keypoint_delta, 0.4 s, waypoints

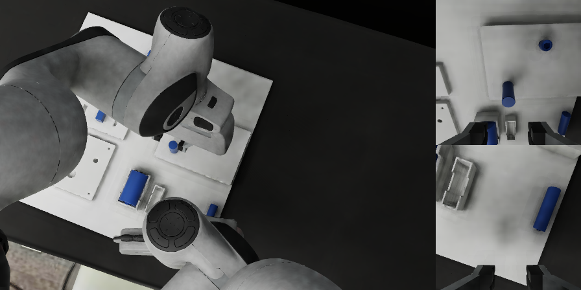R -58 1056 55, 0 100 -5, 100 0 -3, 27. L -81 1013 236, -14 93 -35, 92 -1 -39, 34. Camera 1109, 0 98 22, 100 0 0

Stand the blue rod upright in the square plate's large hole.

R500500500495500500504500500 L502518500504501500494500500
